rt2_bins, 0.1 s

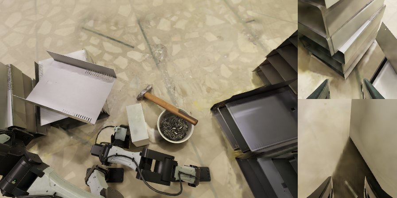R 223 126 42, 74 -20 -64, -24 -97 3, 36. L 154 483 372, 47 76 -45, 84 -53 -1, 37. Camera 67 -17 881, 40 1 -92, -1 -100 -1

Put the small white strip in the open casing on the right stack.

0 128 128 129 128 128 128 163 128 128 129 128 128 128 156
